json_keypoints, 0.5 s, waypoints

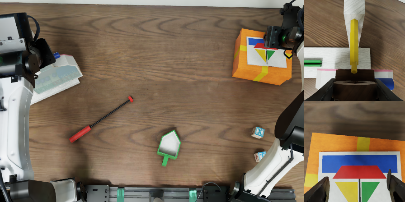R 518 -397 155, 56 -4 -83, -7 -100 0, 60. L 377 346 264, 55 28 -79, 46 -89 0, 40. Camera 27 30 892, 33 -1 -95, 1 -100 2
{"right": {"points": [451.3, -392.3, 254.1, 521.2, -356.7, 154.9, 515.7, -436.4, 154.6]}, "left": {"points": [311.4, 312.4, 359.0, 390.7, 319.5, 264.3, 362.9, 372.8, 264.1]}}

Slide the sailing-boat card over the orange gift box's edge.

{"right": {"points": [451.2, -392.3, 254.1, 521.1, -356.5, 154.9, 515.7, -436.6, 154.6]}, "left": {"points": [311.4, 312.2, 358.8, 381.4, 337.0, 264.0, 372.2, 354.7, 263.9]}}
